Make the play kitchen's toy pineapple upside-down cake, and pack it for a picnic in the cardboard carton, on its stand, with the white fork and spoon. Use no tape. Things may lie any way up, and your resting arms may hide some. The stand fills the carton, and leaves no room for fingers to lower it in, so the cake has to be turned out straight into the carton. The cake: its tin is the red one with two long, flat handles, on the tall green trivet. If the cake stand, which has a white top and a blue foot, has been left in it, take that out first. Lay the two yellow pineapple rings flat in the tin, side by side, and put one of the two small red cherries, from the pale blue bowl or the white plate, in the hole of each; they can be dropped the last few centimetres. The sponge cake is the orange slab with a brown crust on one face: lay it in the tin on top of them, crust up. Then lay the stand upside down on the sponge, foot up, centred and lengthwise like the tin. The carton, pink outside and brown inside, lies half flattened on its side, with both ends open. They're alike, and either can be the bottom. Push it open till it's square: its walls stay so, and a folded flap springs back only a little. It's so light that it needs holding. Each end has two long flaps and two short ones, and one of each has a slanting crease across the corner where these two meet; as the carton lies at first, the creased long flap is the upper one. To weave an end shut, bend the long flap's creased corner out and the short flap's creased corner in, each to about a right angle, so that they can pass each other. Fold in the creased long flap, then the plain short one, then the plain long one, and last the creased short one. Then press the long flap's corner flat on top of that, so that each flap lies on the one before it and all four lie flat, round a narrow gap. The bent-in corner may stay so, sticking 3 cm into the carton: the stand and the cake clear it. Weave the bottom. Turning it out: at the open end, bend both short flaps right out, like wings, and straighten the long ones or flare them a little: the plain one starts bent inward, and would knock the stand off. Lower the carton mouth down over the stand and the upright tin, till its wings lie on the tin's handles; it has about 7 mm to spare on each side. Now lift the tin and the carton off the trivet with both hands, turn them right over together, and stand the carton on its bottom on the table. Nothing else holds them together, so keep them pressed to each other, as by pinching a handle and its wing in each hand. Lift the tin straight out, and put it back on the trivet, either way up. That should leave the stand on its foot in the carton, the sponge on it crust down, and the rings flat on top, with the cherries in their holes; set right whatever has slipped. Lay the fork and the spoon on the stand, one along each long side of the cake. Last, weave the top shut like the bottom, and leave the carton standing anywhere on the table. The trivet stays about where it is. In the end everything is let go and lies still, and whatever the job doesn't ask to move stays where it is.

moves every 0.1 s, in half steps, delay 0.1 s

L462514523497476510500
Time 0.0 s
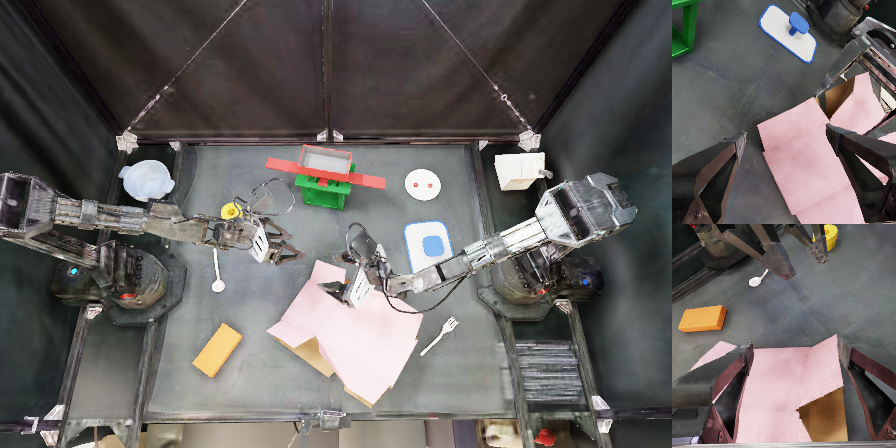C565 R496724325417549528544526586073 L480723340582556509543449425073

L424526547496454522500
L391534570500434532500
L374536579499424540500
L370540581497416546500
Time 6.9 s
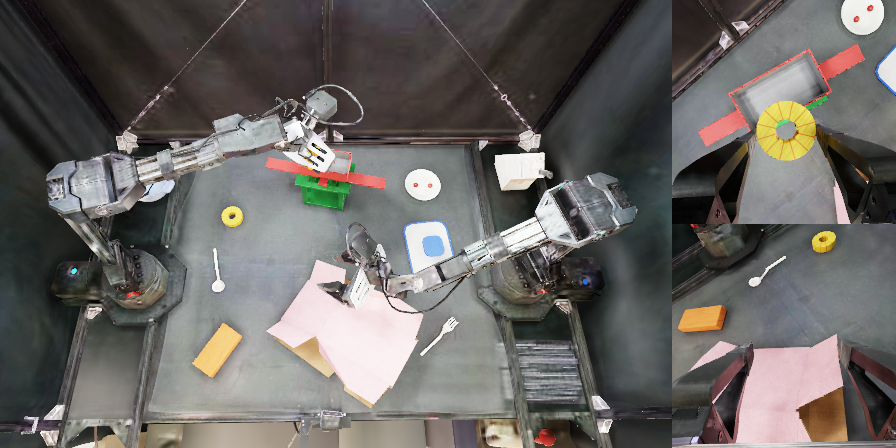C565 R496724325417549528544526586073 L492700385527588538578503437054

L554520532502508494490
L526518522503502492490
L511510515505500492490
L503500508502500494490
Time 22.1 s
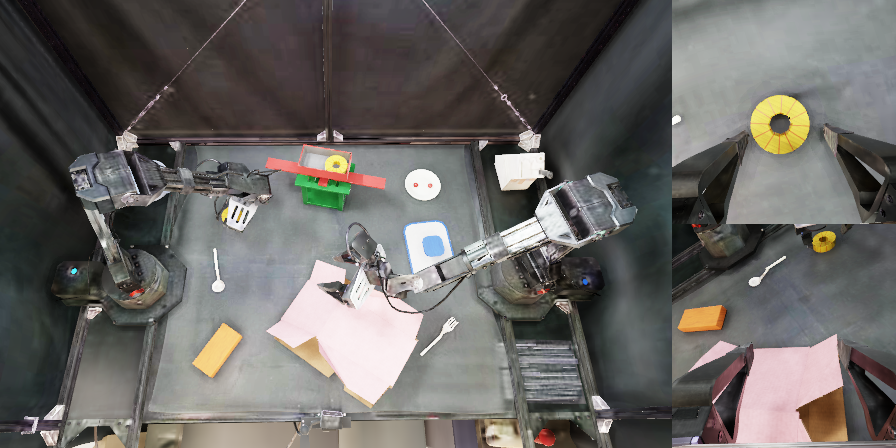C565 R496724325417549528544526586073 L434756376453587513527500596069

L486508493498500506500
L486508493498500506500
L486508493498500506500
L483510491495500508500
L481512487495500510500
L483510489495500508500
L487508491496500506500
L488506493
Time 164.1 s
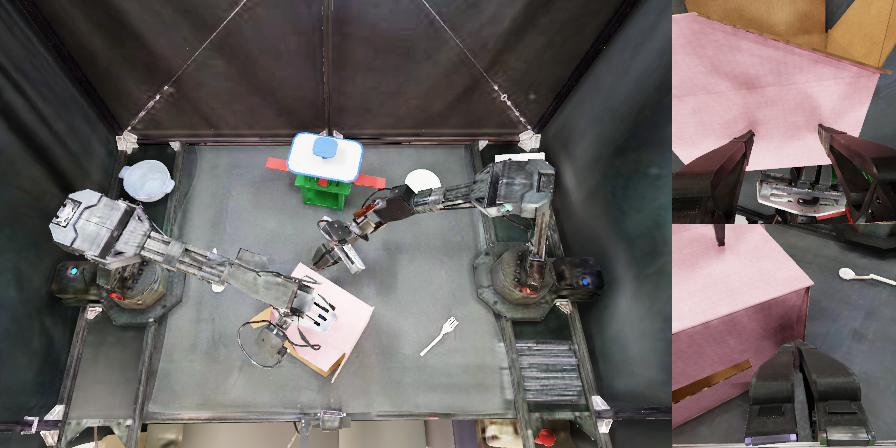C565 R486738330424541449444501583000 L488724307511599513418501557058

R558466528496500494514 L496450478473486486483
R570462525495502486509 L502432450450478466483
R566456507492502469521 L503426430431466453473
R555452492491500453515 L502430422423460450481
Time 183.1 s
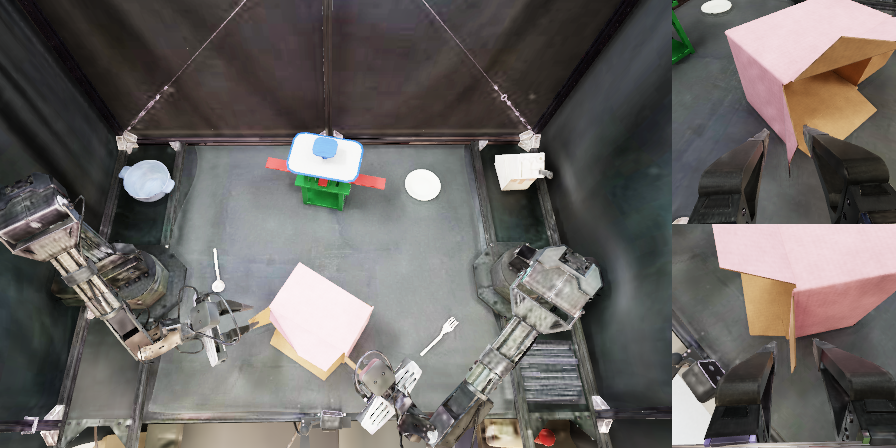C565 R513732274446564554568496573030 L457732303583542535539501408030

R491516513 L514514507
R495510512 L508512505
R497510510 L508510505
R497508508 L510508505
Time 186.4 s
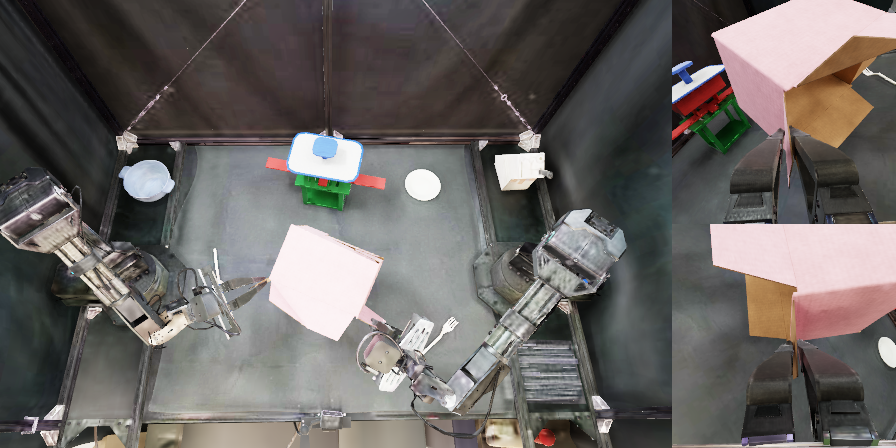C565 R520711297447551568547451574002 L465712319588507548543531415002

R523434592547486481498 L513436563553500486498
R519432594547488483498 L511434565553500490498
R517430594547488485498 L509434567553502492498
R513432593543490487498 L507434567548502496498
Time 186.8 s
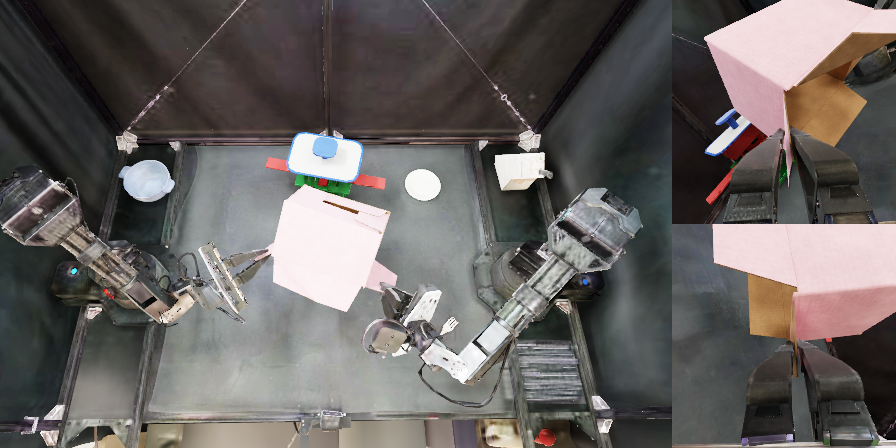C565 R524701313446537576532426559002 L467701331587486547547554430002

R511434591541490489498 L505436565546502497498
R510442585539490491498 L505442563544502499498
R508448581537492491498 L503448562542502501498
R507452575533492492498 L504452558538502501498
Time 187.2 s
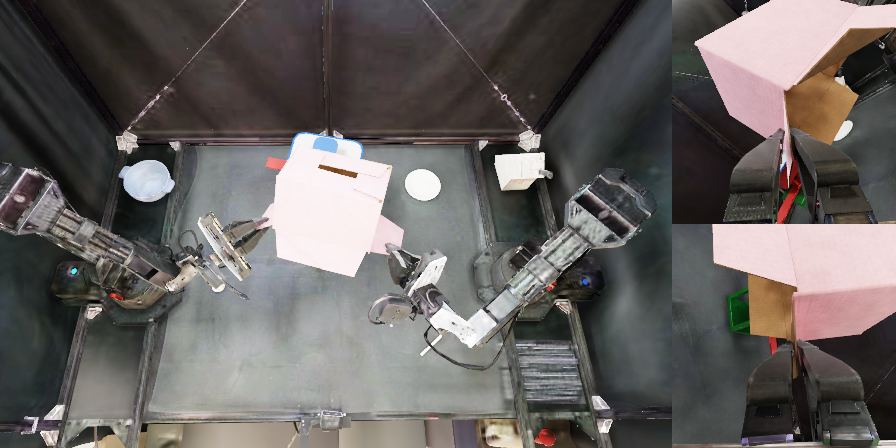C565 R526690329443521579522411539002 L468691344587472541547571447002

R505458573533492492498 L502454554536502503498
R503464570531494492498 L500460554534502504498
R501466568529494492498 L500462556532502504498
R499472568527494492498 L499464562530500504498
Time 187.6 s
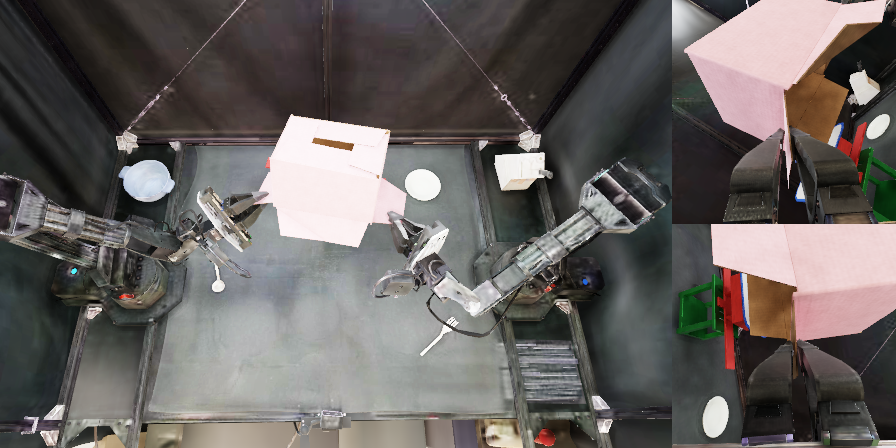C565 R527682342440509579515404522002 L468684355588467534544582464002

R499478570527496492498 L501462564530500504498
R497486572527496492498 L499468568530502504498
R495494574525498492498 L499474574530502506498
R492500580523498492498 L496482580525502510498
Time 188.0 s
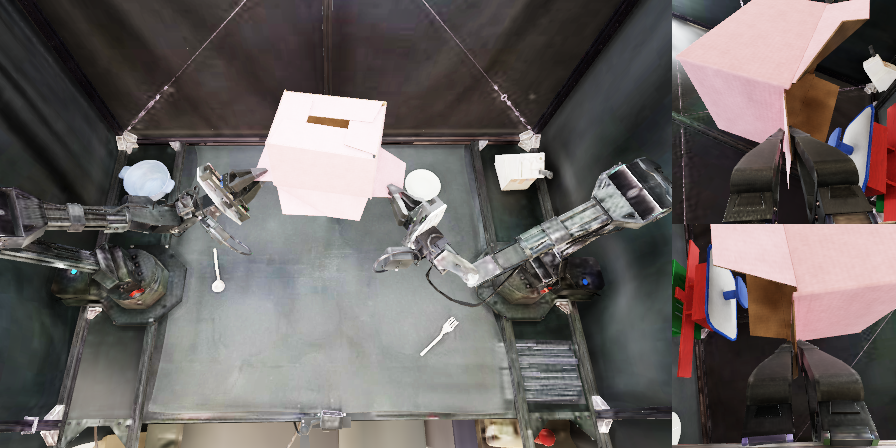C565 R527678355438499578510401507002 L467681366590466527540589479002

R490504583521500491498 L494486584525502514498
R486506585513500493498 L490486587519502519498
R486506585507500492498 L488486587514502525498
R485508571501500492498 L489486573510502533498
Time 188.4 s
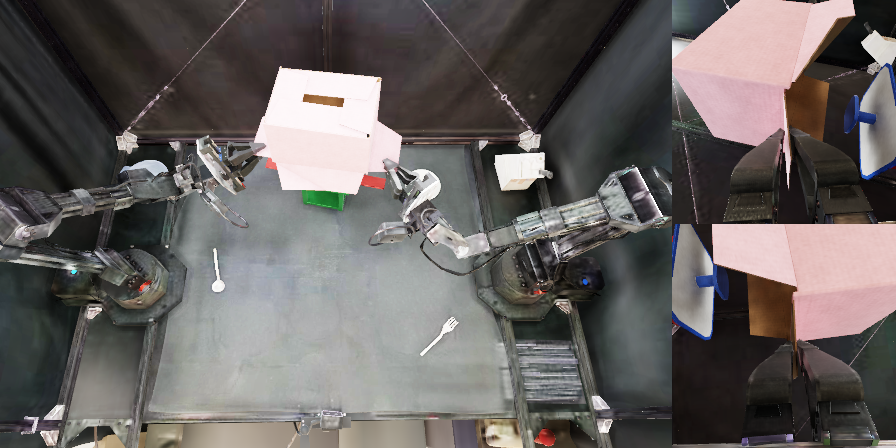C565 R525678369437494577506400497002 L466680381594473522529595491002

R488510557499502492498 L490486559509502537498
R492528533 L493506538509500535498
R493548518498502496498 L496526522510500531498
R495564508 L499540512507498519498
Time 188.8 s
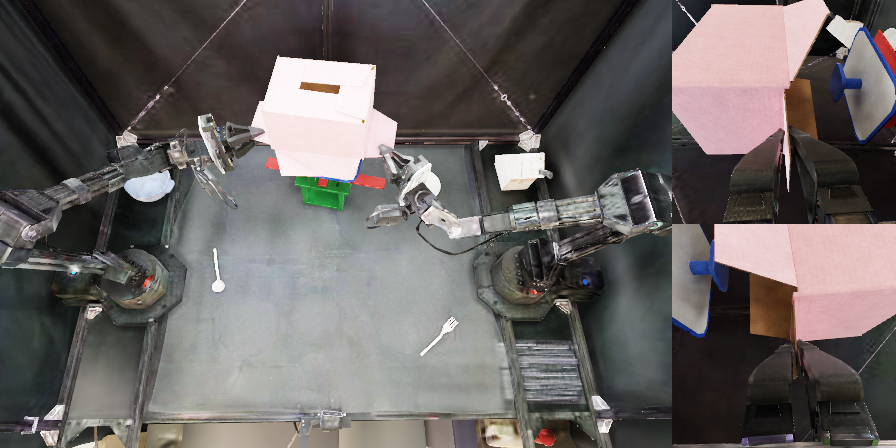C565 R524681378437496577502400497002 L464683389598494519507600496002

R498570506 L501544510504498506498
R498550504 L501534508
R498530502 L500518506
R498514502 L500504506
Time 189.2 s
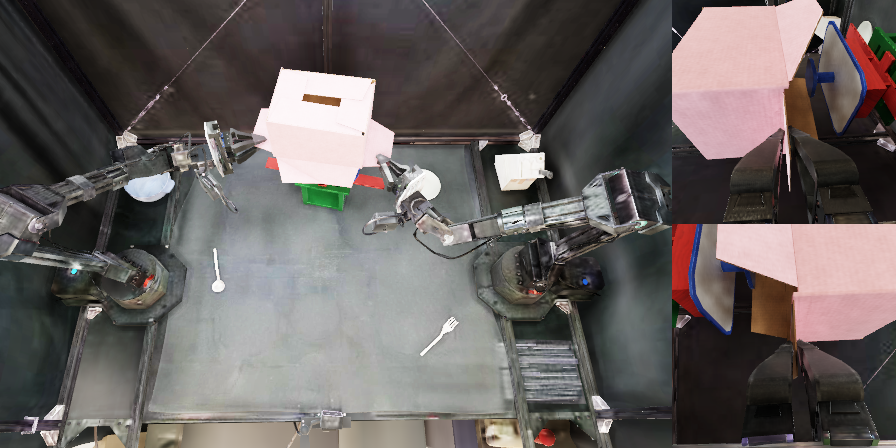C565 R524690378437497577501400497002 L464690390598500519500600498002

R498510502 L500498504
R500508504 L502498506
R500508502 L502498506
R500506502 L500496506
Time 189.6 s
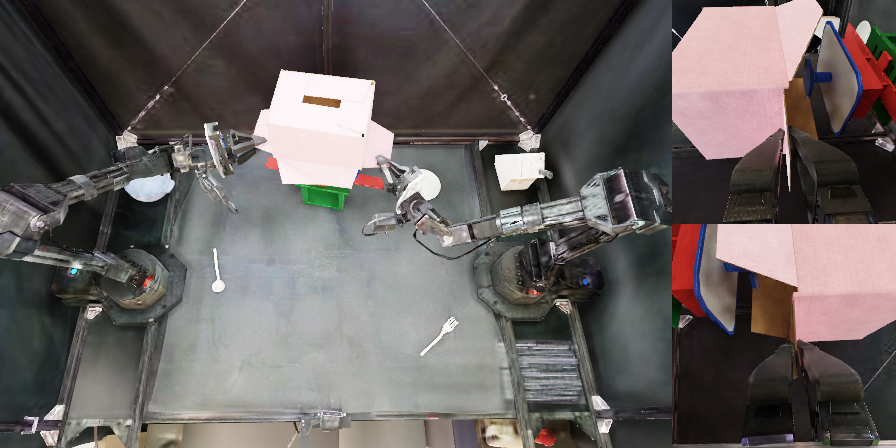C565 R524691378437497577500400497002 L464691390598500519500600499002

R500506502 L500496504
R500506502 L500496504
R500506502 L500496504
R500506502 L500494506
R500504502 L500494506
R500504504 L500494506
R500504504 L502494504
R500504502 L502494504
R500504502 L500494506
L500494506
R500504502 L500494506
R502504504 L500494506
R502504504 L500494506
R500502500 L502494504
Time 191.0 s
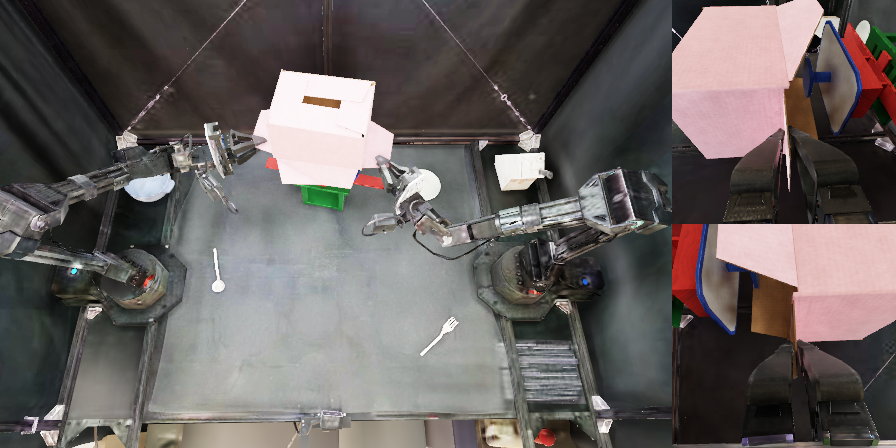C565 R524691378437497578500400497002 L464691390598500519501600498002

L502494504
L500494504
L500494504
L500494504
L500494504
L500494504
R502502504 L501496508
R502506506 L503500514500500500498
R503506510500504500498 L505504516500502500498
R503508512 L507502521
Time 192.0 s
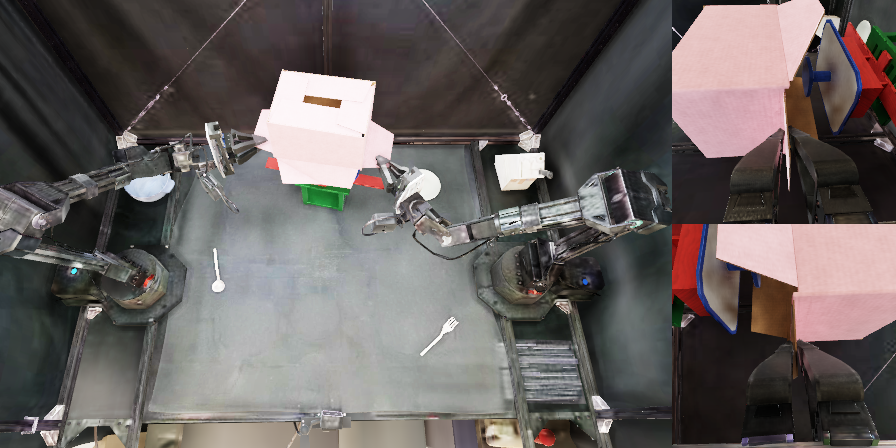C565 R524692379438498578501400498002 L464691391598500519501600497002

R503514508 L505508514
R502518506 L503510510502502500498
R502524504 L504518506
R502530502 L502524504
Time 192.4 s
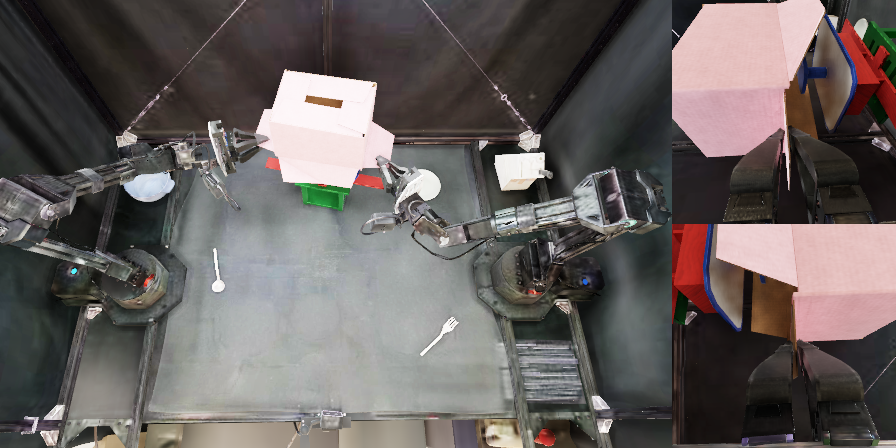C565 R524694380439498579501400498002 L465694393598500518501600497002

R500534500 L502528500
R500536500 L500534498
R500534500 L500532498
R500532500 L500530498
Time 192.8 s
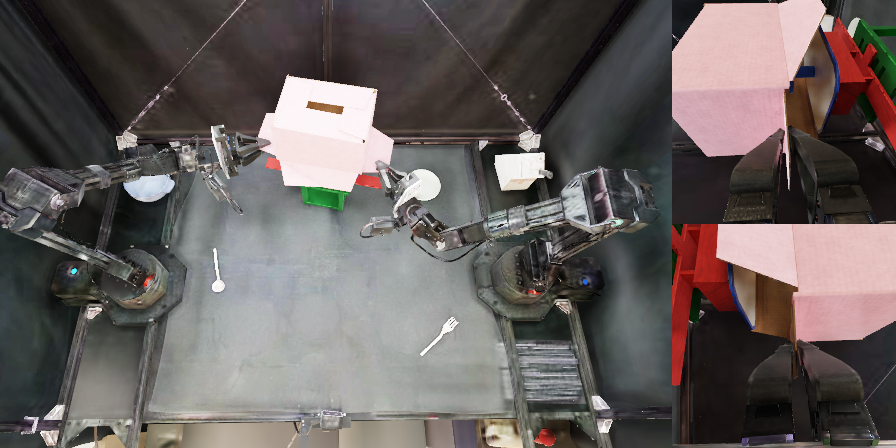C565 R524700380439497579501400497002 L465699393598500518501600498002

R500528500 L500526498
R500518500 L500518498
R500516500 L500514496
R500516498 L500514496
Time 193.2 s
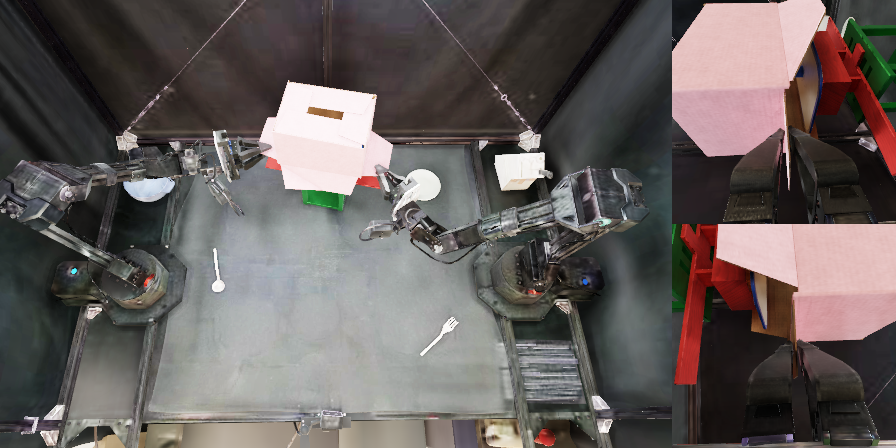C565 R525703380439497579501400497002 L465703394598500518501600498002

R500518498 L498518496
R500520498 L498518496
R500516498 L500516498
R500510498 L500510496
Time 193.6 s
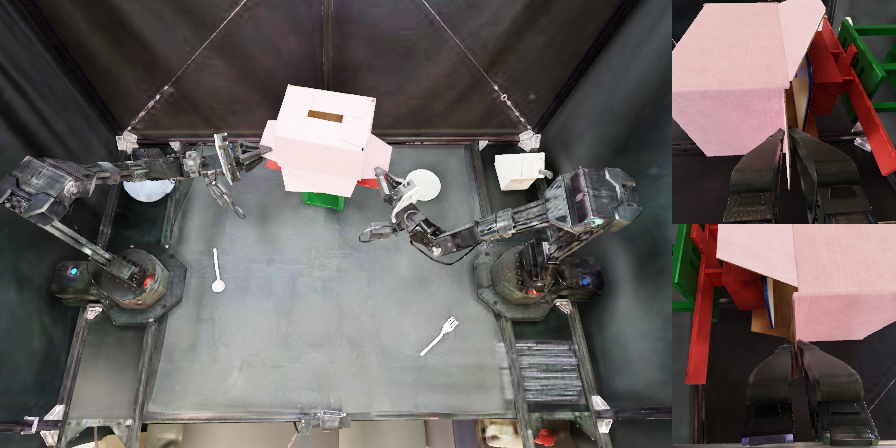C565 R524706380439497579501400497002 L465705394598500518501600498002

R500506498 L500506496
R500504498 L498504496
R500504498 L498502496
hold
L500502496
L500502496
L500502496
L500502496
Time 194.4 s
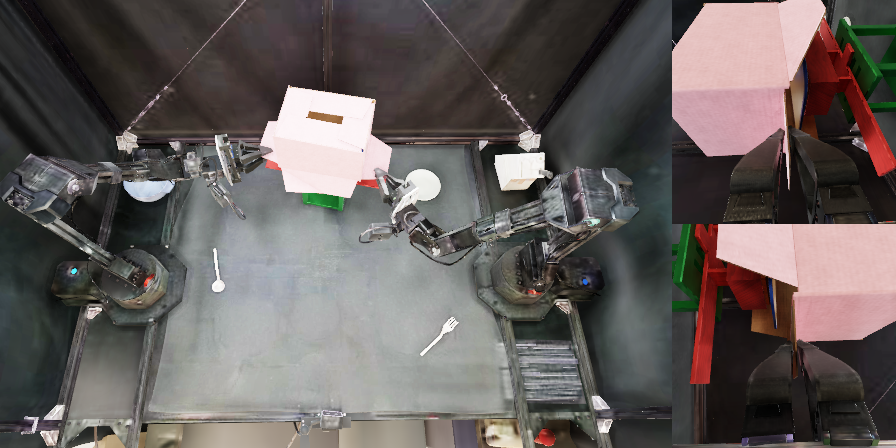C565 R524707381439497579501400497002 L465706393598500518501600498002

L500502496
L500500496
L500500496
hold
R500500498 L498502494
R498502494 L497502490
R499504490498500500498 L497506486498502498498
R499506488 L497508486
R499512492 L497512488
R500518496 L499518492
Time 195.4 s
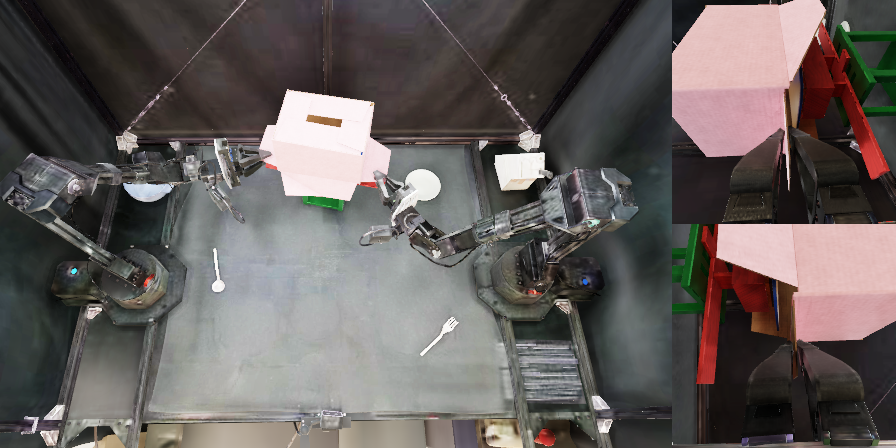C565 R524708379439498579501400498002 L465707392598499518501600497002

R500526498 L500524496
R502528500 L500530498
R502536500 L500536498
R502540500 L500542498
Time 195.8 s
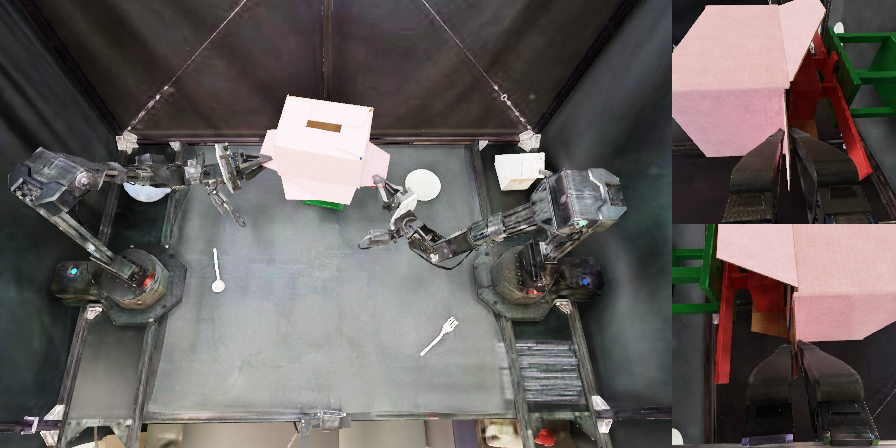C565 R524712379439498579501400498002 L465712391598499518502600497002

R502548500 L500548496
R502550500 L500548498
R500534500 L500534498
R500526500 L498530496
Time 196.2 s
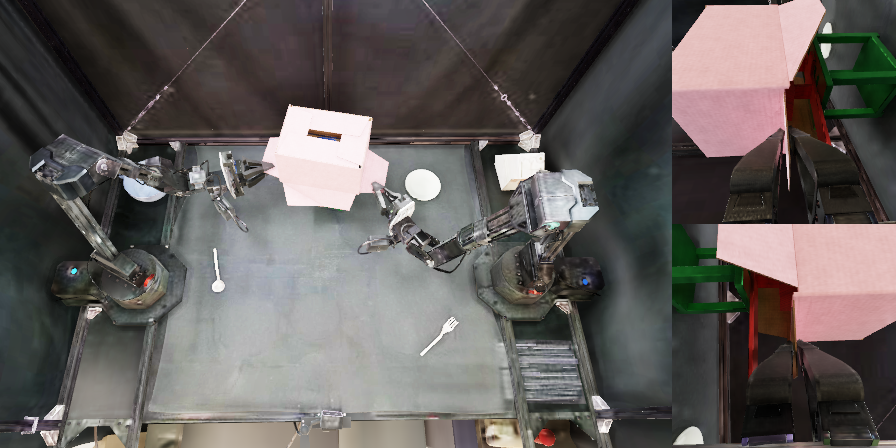C565 R524720379439498579501400498002 L465720391598499517501600497002

R502528500 L500528496
R502526500 L500526498
R502518500 L500518498
R502514500 L498516496
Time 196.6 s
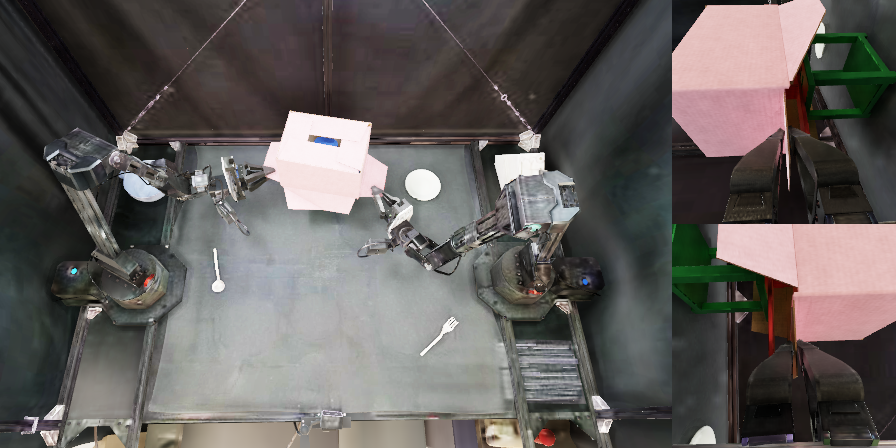C565 R524725379439498579501400498002 L465724391598499517501600497002

R502514502 L498514496
R502514502 L500516496
R502516502 L500516496
R502516500 L500516496
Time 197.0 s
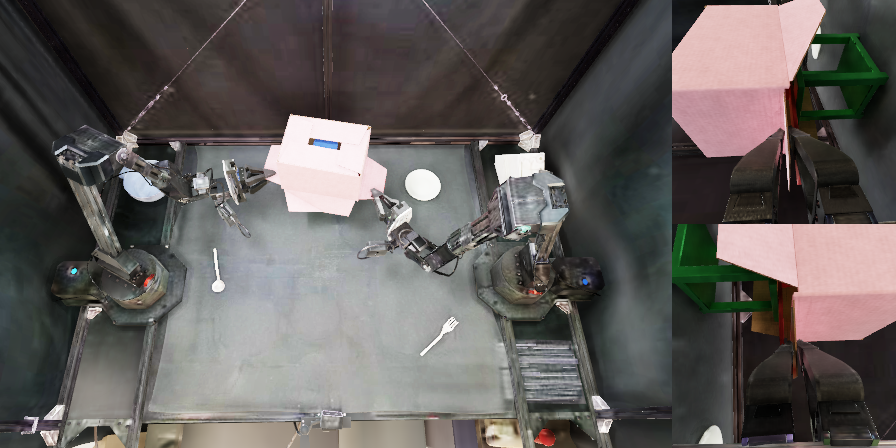C565 R524728379439498579500400498002 L465727391598499518501600497002

R502508502 L500510498
R502502502
hold
hold
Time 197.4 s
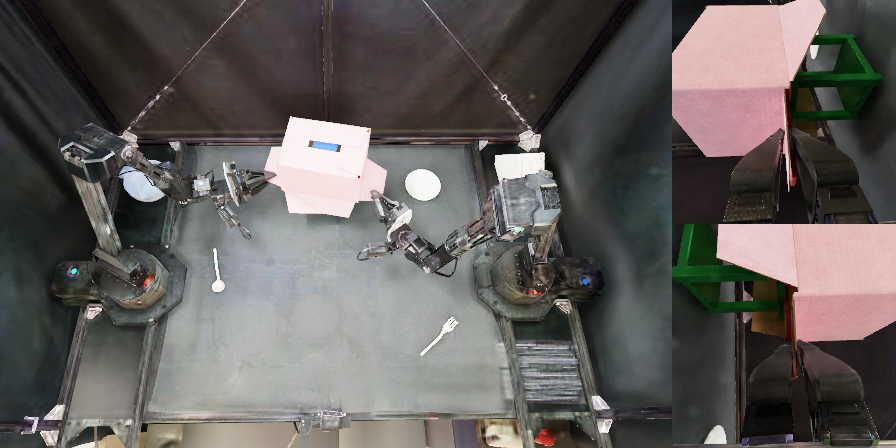C565 R524729379438498579500400497002 L465729391598499517502600497002

hold
R502500502498502500534 L500502498500500502534
R502500502498502500534 L500500498500500500534
R500500500500500500524 L500500500500500500524
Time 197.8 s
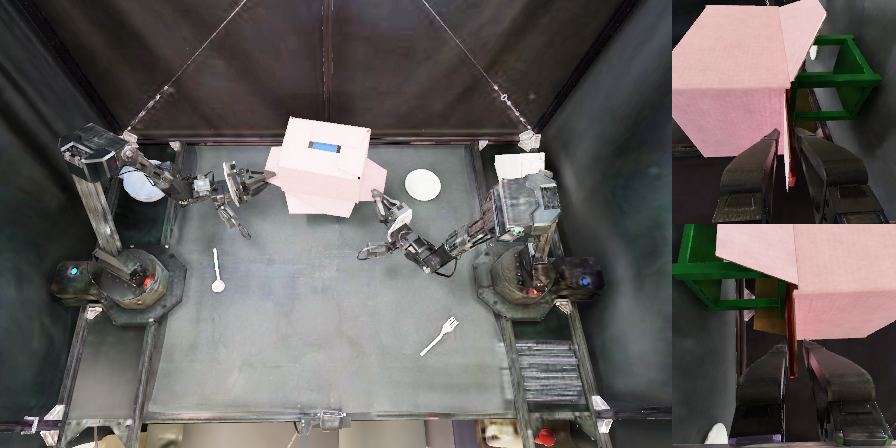C565 R525730379439499579500400498021 L465729391599499517501600497020

R498496500500500502505 L500498498500500500506
R498496500
R498496500
R496496498
R496496500 L500498500
R496496500 L500498502
R501494510500506502500 L499498512500496500500
R505496518498512500500 L499498520502494500500
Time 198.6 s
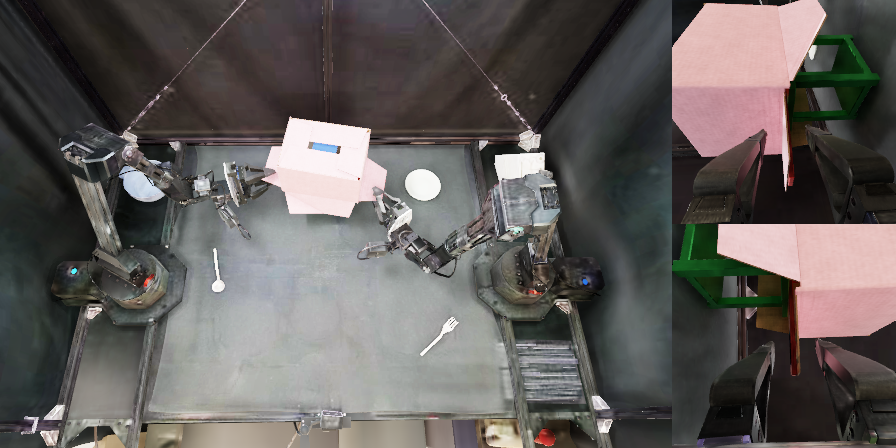C565 R525730379440499580500400499035 L465729391598500518501600497035

R506496529498518500500 L498500530504492500500
R508496533498518502500 L497500536504492500500
R504494526498514502500 L500500530504494500500
R503494520498512502500 L500498526504494502500
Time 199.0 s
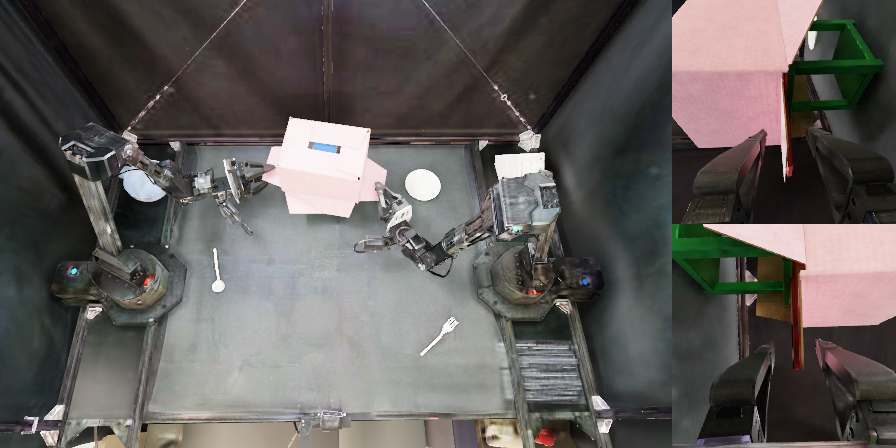C565 R527730383448501585499400500035 L464730395598500521501600498035

R503494518500510500500 L500500522504496502500
R501494516500510502500 L498498524504496500500
R501494516500510502500 L500496524504496500500
R499494514500508502500 L501498518
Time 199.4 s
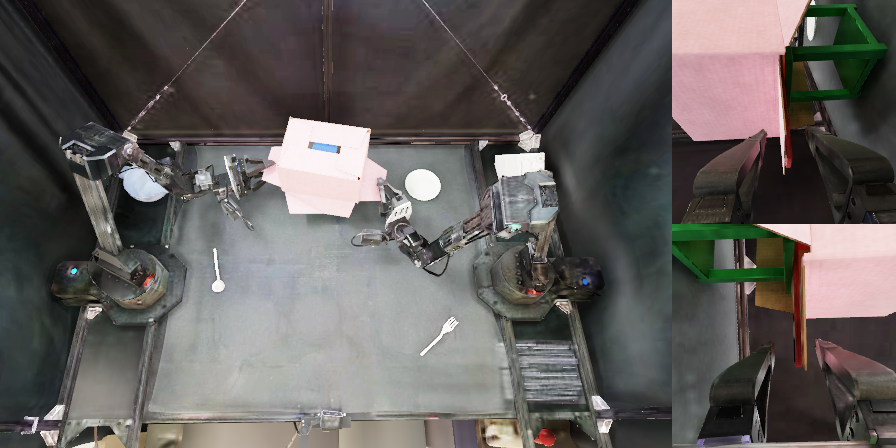C565 R529731386454502589499400502035 L464730398597501524500600499035

R497494510 L501498516504496500500
R497494510500504500500 L499498518
R498494506500502500464 L499498516504496500464
R496492504500502502464 L499498510504498500464
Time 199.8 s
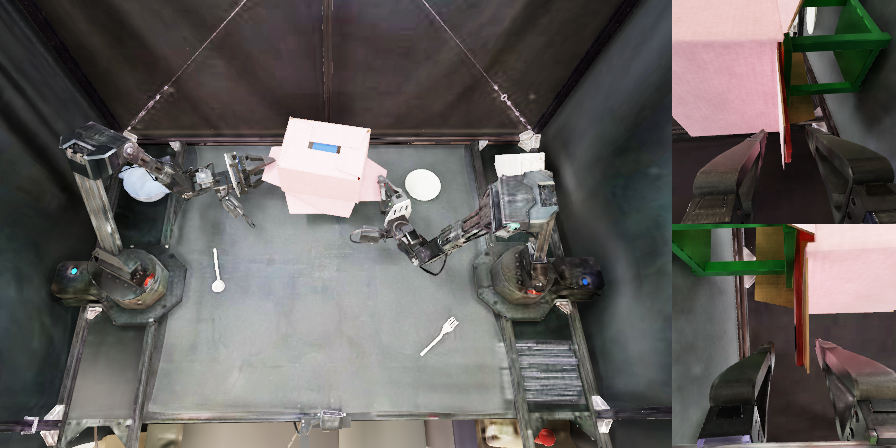C565 R529731388457503590498400502028 L464730400597501526499600499028

R494490502502500502479 L502498506504498500478
R494500502500500500493 L502502504502500500492
R494500502500500500493 L502500504502500500492
R494502500500500500493 L502500504502500500492
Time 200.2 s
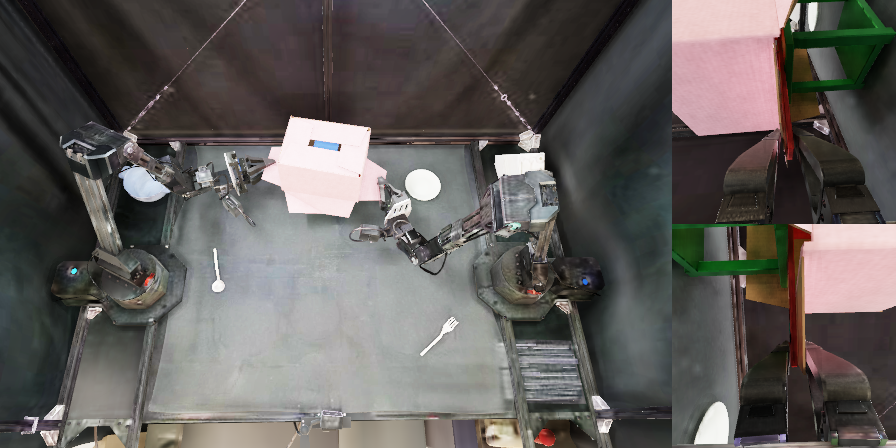C565 R529730388457501591499400501008 L464730401596500526500600500008

R494502500 L502502504
R496502502 L502502504
R494500500 L502500504
R494500500 L504502502
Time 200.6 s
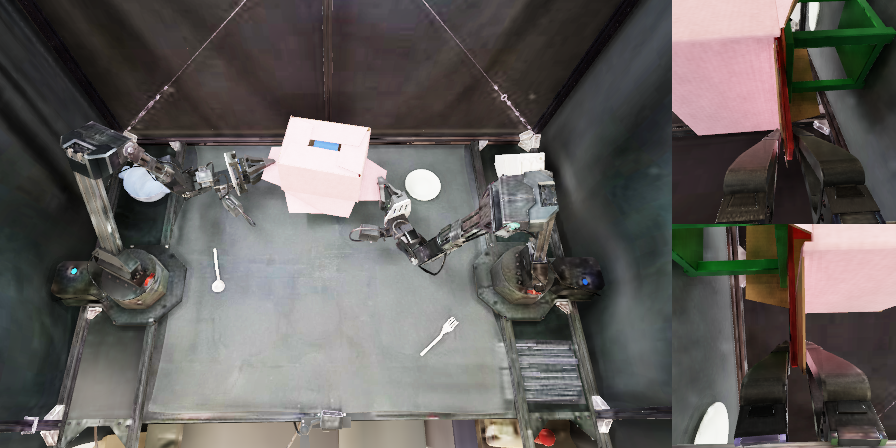C565 R529730388458501591500400501007 L464730401596500526500600500008

R494500500 L502502504
R496502502 L502502504
R494500500 L502500504
R494500500 L504500504
R496502500 L502502502
R496502502
R496502500
R496502500
R496502500
R496502502
R496500500
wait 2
R496500500
R496494500 L502494500
R496490500 L502488500
R496468500 L500468500
R496448500 L500448500
R494424500 L498420498
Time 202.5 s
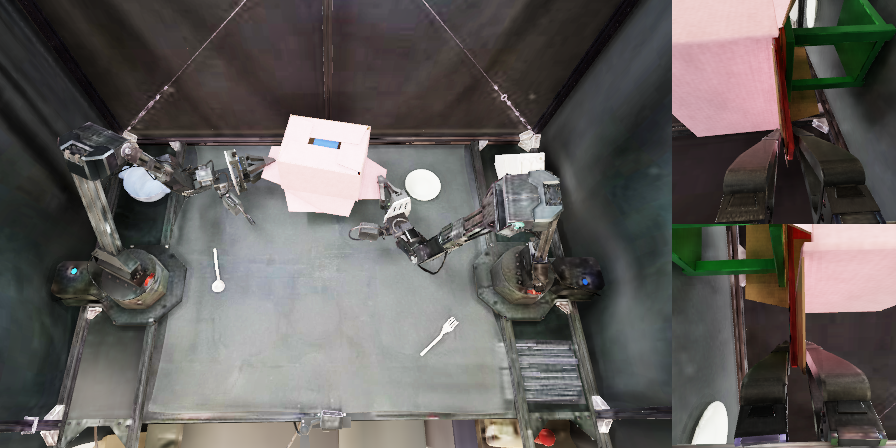C565 R529728389458502591499400502007 L464728402596502527498600499008

R492410497 L496404498
R490408497498498502493 L494400496498500498492
R488410497492498503493 L492404495494500498492
R490426493483500507493 L494416494486500501492
